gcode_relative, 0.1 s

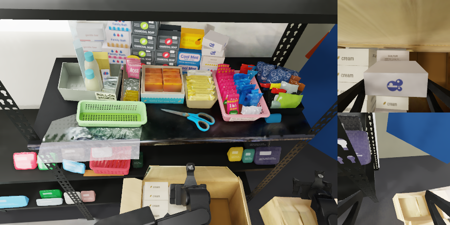R 611 -266 -249, 83 -9 -55, -2 -99 13, 99. L 465 282 -151, 43 14 -89, 14 -99 -9, 84. Base. Camera 135 369 726, 62 0 -78, 9 -99 6

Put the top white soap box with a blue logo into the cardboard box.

T2 G91 G1 X0.4 Y-0.5 Z-3.0 A0.0 B0.1 C-0.1 S43.5
